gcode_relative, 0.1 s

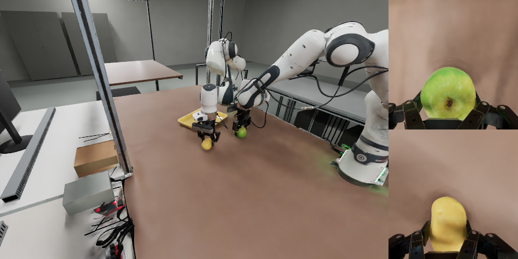R 512 -5 23, -2 0 -100, 58 -81 -1, 55. L 262 -5 29, 1 2 -100, -98 -19 -1, 75. Camera 964 732 624, -38 -78 -50, -90 44 -1

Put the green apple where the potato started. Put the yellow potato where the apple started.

T1 G91 G1 X0.0 Y0.0 Z0.0 A0.0 B0.0 C0.0 S14.2
T2 G91 G1 X-0.2 Y0.2 Z0.4 A0.1 B-0.1 C0.0 S34.6
